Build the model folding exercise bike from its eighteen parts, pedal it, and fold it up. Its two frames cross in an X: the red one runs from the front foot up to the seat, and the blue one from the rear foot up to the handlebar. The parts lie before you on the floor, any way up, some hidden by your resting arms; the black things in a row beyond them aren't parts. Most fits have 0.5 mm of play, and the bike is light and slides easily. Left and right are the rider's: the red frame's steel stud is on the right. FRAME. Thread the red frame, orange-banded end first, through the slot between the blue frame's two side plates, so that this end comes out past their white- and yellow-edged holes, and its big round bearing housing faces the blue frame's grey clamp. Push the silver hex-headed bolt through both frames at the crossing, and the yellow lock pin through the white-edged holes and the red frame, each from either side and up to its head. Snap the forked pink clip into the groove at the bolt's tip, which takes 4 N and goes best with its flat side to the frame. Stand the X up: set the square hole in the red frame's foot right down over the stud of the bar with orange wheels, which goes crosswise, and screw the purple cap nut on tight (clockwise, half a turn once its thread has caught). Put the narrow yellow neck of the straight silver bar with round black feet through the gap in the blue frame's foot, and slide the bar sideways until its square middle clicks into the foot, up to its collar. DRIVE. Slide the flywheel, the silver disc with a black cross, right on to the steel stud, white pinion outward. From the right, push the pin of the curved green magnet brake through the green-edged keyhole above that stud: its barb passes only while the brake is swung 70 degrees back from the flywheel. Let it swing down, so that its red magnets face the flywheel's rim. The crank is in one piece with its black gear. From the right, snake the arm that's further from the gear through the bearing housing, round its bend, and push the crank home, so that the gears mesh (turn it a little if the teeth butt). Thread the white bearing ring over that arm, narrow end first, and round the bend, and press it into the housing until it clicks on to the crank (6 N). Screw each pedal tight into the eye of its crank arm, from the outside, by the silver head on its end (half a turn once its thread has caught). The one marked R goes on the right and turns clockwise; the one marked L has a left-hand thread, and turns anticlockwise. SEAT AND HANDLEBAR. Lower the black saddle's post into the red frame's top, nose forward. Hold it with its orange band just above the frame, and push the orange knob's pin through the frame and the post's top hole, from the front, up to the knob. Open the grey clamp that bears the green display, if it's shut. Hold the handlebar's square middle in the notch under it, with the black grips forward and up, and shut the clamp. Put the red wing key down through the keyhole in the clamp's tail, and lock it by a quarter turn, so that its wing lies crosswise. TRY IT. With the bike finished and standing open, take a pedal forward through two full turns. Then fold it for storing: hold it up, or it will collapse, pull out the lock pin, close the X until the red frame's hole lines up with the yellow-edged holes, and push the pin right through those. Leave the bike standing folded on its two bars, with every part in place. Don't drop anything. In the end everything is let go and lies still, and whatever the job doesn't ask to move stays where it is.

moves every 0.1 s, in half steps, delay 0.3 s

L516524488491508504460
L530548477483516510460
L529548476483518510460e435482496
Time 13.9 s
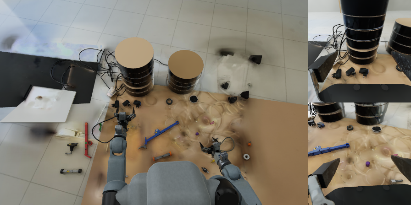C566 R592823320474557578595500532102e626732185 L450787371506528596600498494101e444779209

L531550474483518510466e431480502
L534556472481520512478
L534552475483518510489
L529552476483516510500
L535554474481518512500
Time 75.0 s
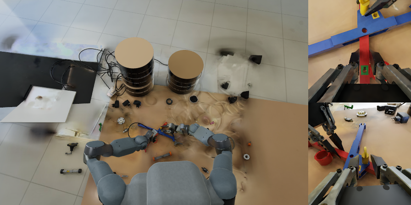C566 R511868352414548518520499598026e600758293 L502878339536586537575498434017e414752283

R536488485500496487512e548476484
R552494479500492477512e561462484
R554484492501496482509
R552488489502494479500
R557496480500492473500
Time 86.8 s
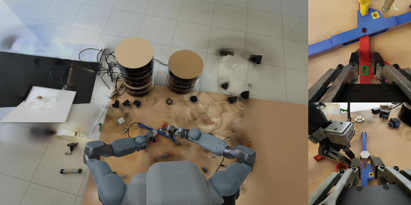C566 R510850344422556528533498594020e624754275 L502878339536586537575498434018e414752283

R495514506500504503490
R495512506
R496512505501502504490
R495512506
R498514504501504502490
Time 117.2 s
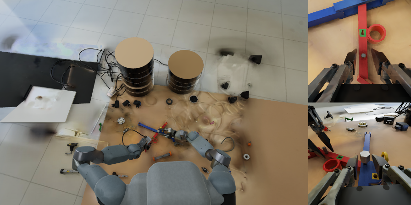C566 R505868346410535526527499596031e596773273 L490875324534586538574500433030e403747275

L505510506
L505512506
L504508505
L501506504
L502502503
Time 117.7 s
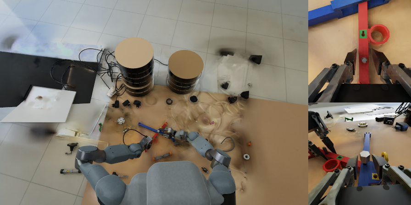C566 R505867346410535526527499596031e596773273 L492878326534586538574500433030e405749276

hold
L501500502502500499469
L501500502502500499469
L500500500500500500481
L500500500499500498483
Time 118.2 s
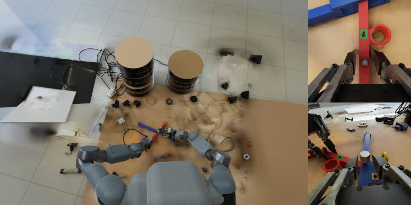C566 R505867346410535526527499596031e596773273 L492879326534586538574500433024e406750276

L500500500499500498483
L500500500500498500483
hold
hold
hold
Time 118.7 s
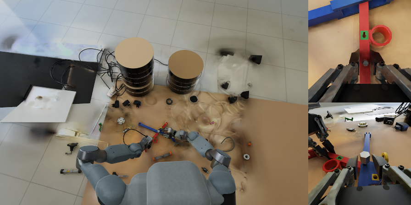C566 R505867346410535526527499596031e596773273 L492879327535586538574499433018e406750276

hold
R527490492
R554478485
R572476479
R540486483
R533478490
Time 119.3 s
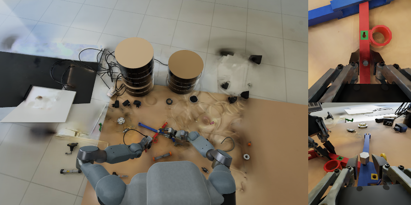C566 R508866346410535526527498596031e599772272 L492879327535586538575499434018e406750276

R544466495
R566462498e550482467
R538476497e527494472
R534474499
R547466500
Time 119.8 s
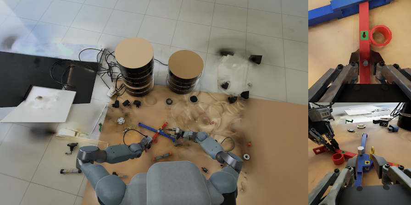C566 R522860343410535526527498596031e611767267 L492879327535586538575499434018e406750276

R567462502
R538476501
R548468497 L500454500
R572450496e543472470 L500410500
R599442505e550464467 L514390502502506486490
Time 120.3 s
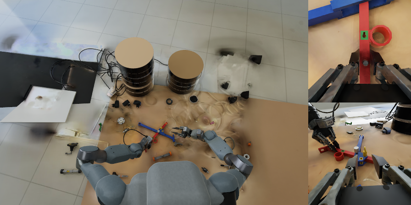C566 R534852344410535526528498596031e620762262 L492879327535586538575499434018e405749275

R596438508 L530392500504510472490
R591440504 L526412488503512468490
R592442503 L524424485502514466490
R592442503 L524430485502514463490
R595442503 L520430487504514465490
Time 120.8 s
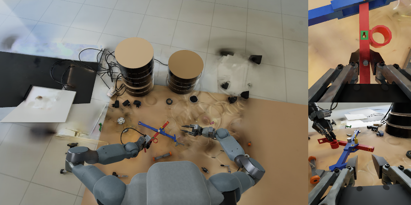C566 R554839345410534526527499596031e630755257 L493861324545582536572491431018e396740272

R557466502e514486482 L519432486502514466490
R521492502e499504486 L518432487504512465490
R476486481492498506500 L514442492503510470490
R455474464486494511500 L510456493502508476490
R444462459485490514500 L511456494503508478490
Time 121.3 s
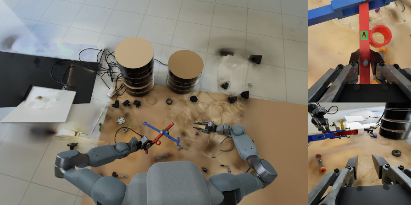C566 R573826346410535526527498596031e638746255 L500844317573562528556470422018e388732266

R462476469489492508500 L506470498502504486490
R462476469489494508500 L507468500502504486490
R454472459484492512500 L512458493502508479490
R444466452482490513500 L512454493503508478490
R462478469489494508500 L506472498504504485490
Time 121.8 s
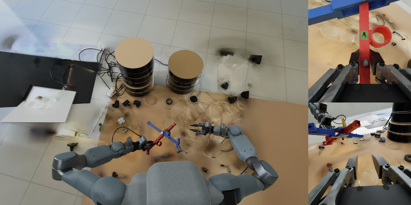C566 R564820340406529519523510597031e638746253 L503834314585548523544461419018e387731264

R462476466489494508500 L509468496502506483490
R454470459484492512500 L511460492502508479490
R445466454484490515500 L514454492503508478490
R462478469489492508500 L510470497502506486490
R459478466489492508500 L511468494502506483490
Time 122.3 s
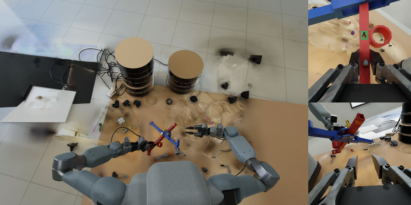C566 R553812333403522511516523596031e639745251 L505826311593533518532455417018e387732263

R451468462486492511500 L514458492503508478490
R442464453484492515500 L514456489503508478490
R459476466488494511500 L509470496502506486490
R460478463487492510500 L509468496502506486490
R453470460484492512500 L511458492502508479490
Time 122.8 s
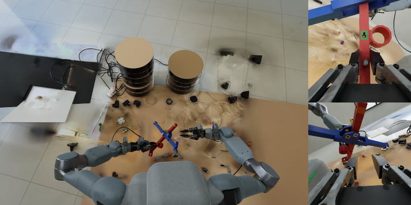C566 R542804325401513503508536593031e639746250 L508817308598516512519451415018e388734264

R445466456485490514500 L514456489503508478490
R459476466489492508500 L511472494504506485490
R462486479494496505500 L504484499502502493490
R462494486 L502492503e499510486
R462496486e496504508 L501492502e498510484
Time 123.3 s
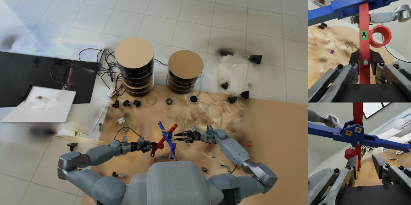C566 R531797317400503496498546589031e638748250 L510809306600501506506450414018e390737265

R469498488497498502500e497502510 L500492500
R474498492 L500492500
R479498496 L500492500
R482498493 L500492500
R482500493 L501492502
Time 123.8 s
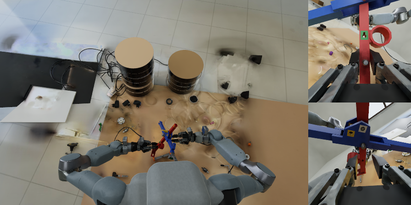C566 R523796315400501495496548587031e637749250 L511809306600500507506450414018e391739263

R481500492 L501492502
R481498492 L500492500e500506490
R488498494498498501500 L500492500e499508488
R494500495 L501492502
R498502497 L501492502
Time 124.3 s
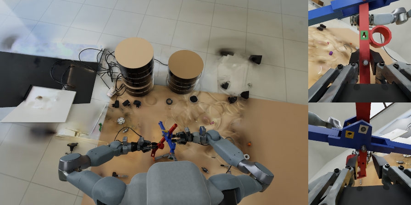C566 R520795314400500495496548587031e636750251 L511809306600500506506450414018e391739263

R499504496 L500492500
R499502496 L502492499
R499502496 L502492499
L502492499
L500494500
L501494502
L501494502
L500494500
L500496500
L501496502
L501496502
L500496500
L500496500
L501496502
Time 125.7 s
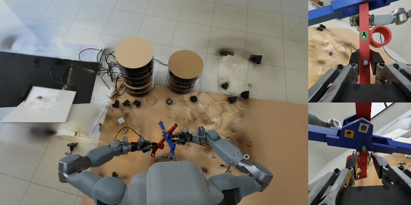C566 R518795314400500495495549587031e635751251 L511808306600500506505450414018e390740261

R488502497 L501494502
R478504494500500503500 L501496502
R472504493 L501496502
R482504496 L498496501
R488502501 L500496503
R487500502 L501496502
R486498501 L501494502
R486498501 L501494502
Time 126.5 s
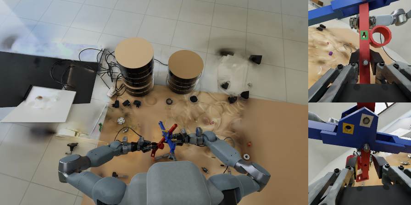C566 R514796312400499494494549587031e633753251 L511808306600500506505450414018e390740261

R484498502 L501494502
R487496502 L501496502
R491496504 L501496502
R495498504 L501496502
R497498502 L501496502
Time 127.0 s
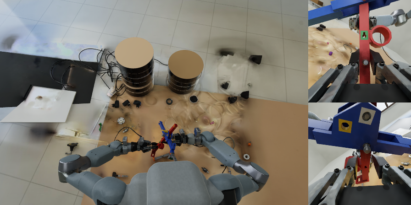C566 R511796312400499494494549587031e632754251 L511808306600500506505450414018e390740261

R498498504501502502469 L500496500
R498498504501502502469
R500500503501502502480
R500498503500500500483
R498498504500500500483
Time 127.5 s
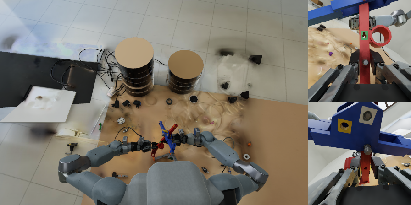C566 R510796312400498495494549587020e632754252 L511808306600500506505450414018e390740261

R498498504500500500483
hold
hold
hold
hold
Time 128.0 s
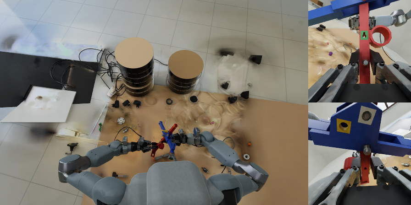C566 R510796312400498495494549587018e632754252 L511808306600500506505450413018e390740261

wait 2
L500498500
hold
L500498500502500499514
L502498499502500499513
L502500499500500500511
L499506498
L500506497
L500506497
L500506497
L469506496
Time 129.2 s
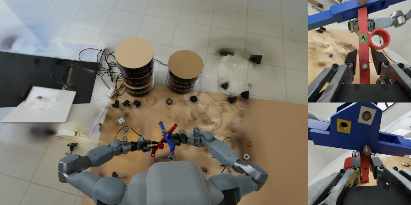C566 R510796312400498494494549587018e632755252 L511807306600498507505451413029e390739261

L440506493
L422510499
R505530504499494488490 L424526495500500510500
R509560508496486478490 L428538494502498516500
R506544511498490484490 L452530496502498513500
R504542512498490484490 L483546490504498522500
R505562506495484476490 L502566486507500532500e491488484
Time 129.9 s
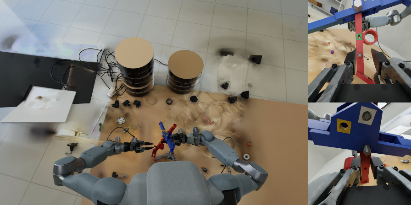C566 R511801312400504492495550586018e631755253 L497807304600500505505452412030e387735258

R504544509497488482490 L502544486502500523500e494494485
R506542511497488482490 L504542489504498522500
R508560507495484476490 L504564485507500532500
R504544509495490484490 L502544486502500523500
R504542512498490484490 L502542486504500522500
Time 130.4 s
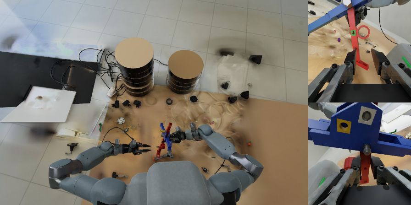C566 R512814314404521481495553584018e628756262 L495818302598520506513459410030e384732255

R509562508495484476490 L502564483507500532500
R503544508495488484490 L504546485504498522500
R502542509498494491490 L502536486504500519500
R504560502500496493490 L499554486505500526500
R503566500497496492490 L502550483504500525500
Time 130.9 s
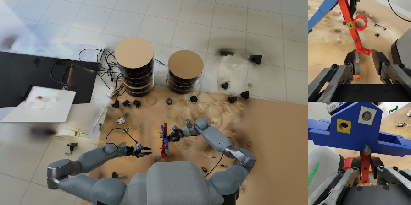C566 R514828316412537469495557582018e622757272 L496831299591542507522469408030e383730254

R503536500 L506556481506500531500
R502508503 L507568480508500537500
L514568475509500536500
L512572473509502536500
L510574470508502537500
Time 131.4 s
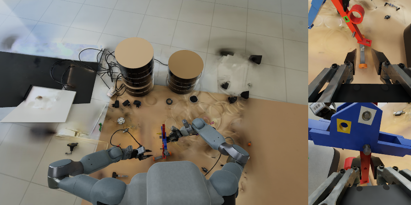C566 R514840317416541466496558581018e616760276 L497844296578562510528481406030e384732255

Re504488512 L508566474506500535500
Re505488514 L504544479504500522500
R503504500 L509536488503502510500
L504540499502500509500
L504540499500500507500
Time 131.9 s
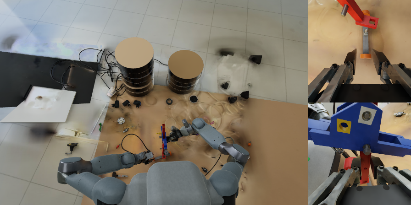C566 R514839317415541466495559581018e616759277 L500860291556582516531497405030e390741260

L499534498500500507500
L496530498499498506500
L496526498
L494524499501500504500
Re504490509 L497522502
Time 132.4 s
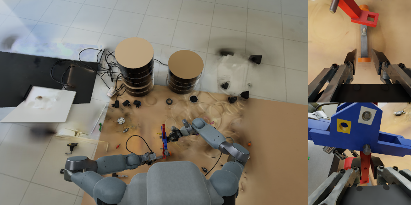C566 R514839317416541465495559581018e616758278 L504866291552584516530500405030e395746262

Re506488511 L497522500501500504500
R503502498 L496524498500498507500
L493518498
L493510498
L489510498
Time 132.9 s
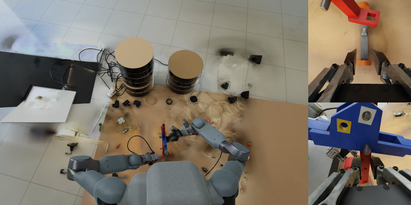C566 R514839317415541466495559581018e617757279 L505870291551585517530501405030e397749263

L489510498
L492506499
L494506499
L494506499
L494506499
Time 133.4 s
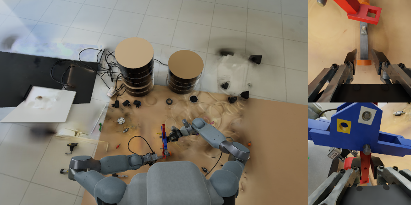C566 R514839317416541466496559581018e617757280 L505871291549585517531501405030e398750263

L494506499
L494504499
L496504498
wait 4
L503512500
L507520500497502500500
L508520501
L505518504
L505514504
L504510499
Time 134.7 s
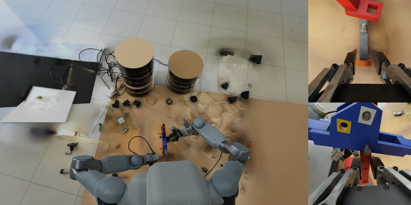C566 R514839317416541466495558581018e617757280 L505874291549586516530500405030e400751264

L504510499
L507512500
L506510501
L503506500
hold
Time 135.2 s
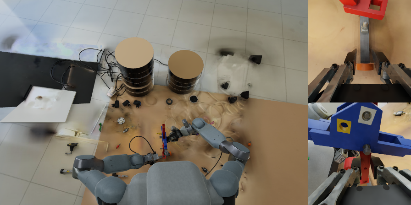C566 R514839317416541466495558581018e617757280 L507877292549586516530500405030e402753264

hold
L502500499499500498469
L502500499499500498469
L500500500500500500481
L501500502500500500483
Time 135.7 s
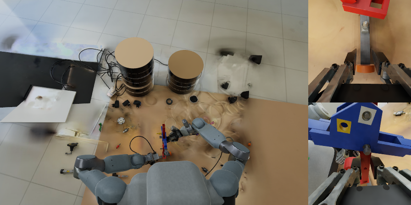C566 R514839317416541466495558581018e617757280 L507878292549586516530500405024e403754265

L501500502500500500483
L501500502500500500483
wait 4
L500500500500506500490
L503500500500512500490
L505500504500518500490
L508500504500522500490
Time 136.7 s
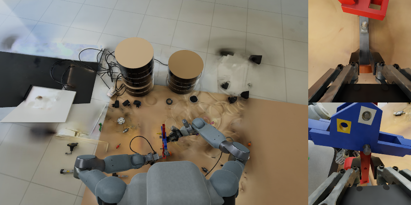C566 R514839317416541466495558581018e617757280 L507878291549586515530500404018e403754265

L508500507503522500490
L508500507503522500490
L505500504500518500490
L504500505500512500490
hold
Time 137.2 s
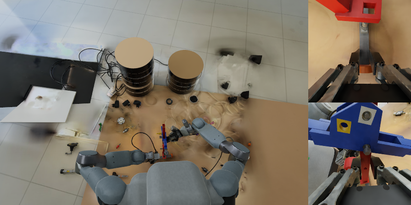C566 R514839317416541466495558581018e617757280 L509878292551586506513500401018e405753271

hold
hold
hold
hold
hold
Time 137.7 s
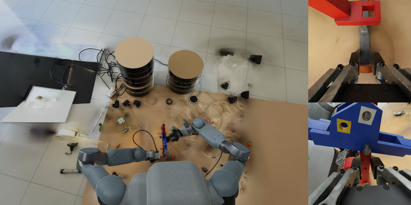C566 R514839317416541466495558581018e617757280 L510878292551586503506500400018e406752274

hold
R500504500
R498506501
R500512503501500502490
R498516501
R500514500
R500512497
R499510496
R499508496
R499504496
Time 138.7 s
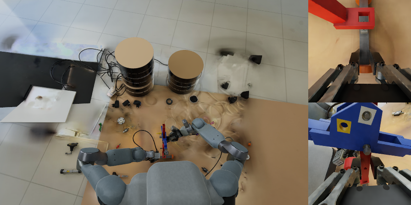C566 R514842318415541466495558581018e615758280 L510878292552586503505500400018e406752274

R499502496
R499502496
R499502496
R499502496
R498502497
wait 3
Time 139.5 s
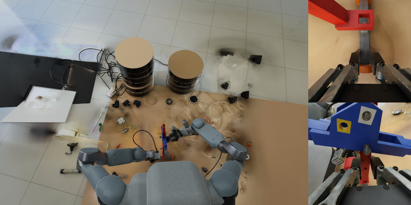C566 R514842317415541466495558581018e615758280 L510878292552586503505500400018e406752274

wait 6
R502500499
R502502499
R502504499
R502506499
R500506500
R500506500
R500506500
R500508500
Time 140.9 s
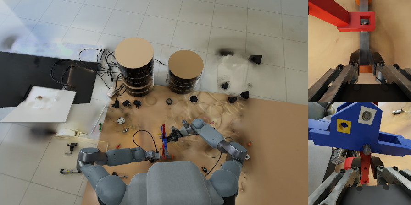C566 R514843317415541466495558581018e614759280 L510878292552586503505500400018e406752274

R500508500
R500506500e500494510
R501506502e500492510
R504508502
R502506503
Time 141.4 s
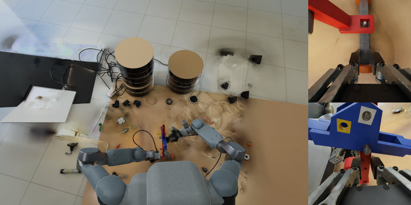C566 R514845317415540466495558581018e613759281 L510878292552586502505500400018e406752274

hold
hold
hold
hold
R501500502
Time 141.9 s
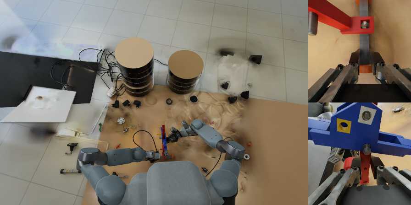C566 R514846317415541466495558581018e612759282 L510878292552586502505500400018e406752274

R500502500
R500504500
R501506502
R500508500
R500508500
R500506500
R500506497
R500504497
hold
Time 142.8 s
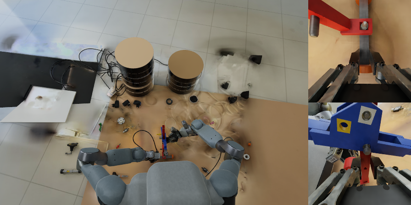C566 R514848317415541466495558581018e612759282 L510878292552586502505500400018e406752274

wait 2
R500508500
R500514500
R500512500
R500506500
hold
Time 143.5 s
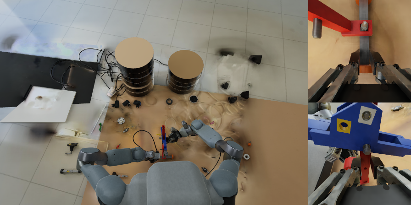C566 R514849317415541466495558581018e611760282 L510878292552586502505500400018e406752274

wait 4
R501502502
R501500502
R500500500501500502514
R500500500501500502513
R500500500500500500511
hold
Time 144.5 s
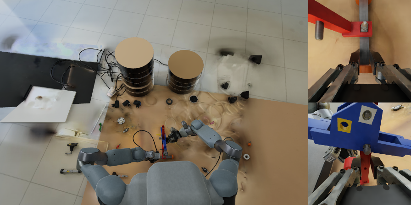C566 R513849317415540466495558581018e610760283 L510878292552586502505500400018e406752274

hold
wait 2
R526486511
R553476520
R568470531
R569486528506510495512
